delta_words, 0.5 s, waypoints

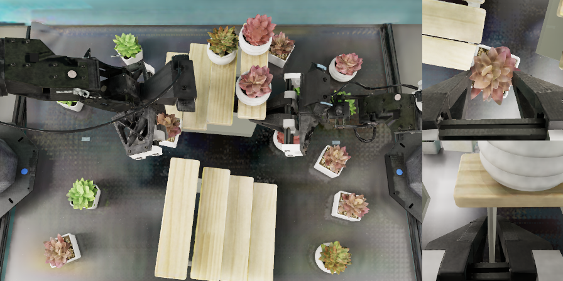R 101 686 262, -92 38 8, 8 -1 100, 7. L -72 638 227, 37 93 5, 13 0 -99, 40. Camera 811, 2 96 29, 100 -2 0

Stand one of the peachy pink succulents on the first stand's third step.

R left 1 near 1 tipaway 0 close 7 L right 32 up 4 away 58 ccw 7 close 40
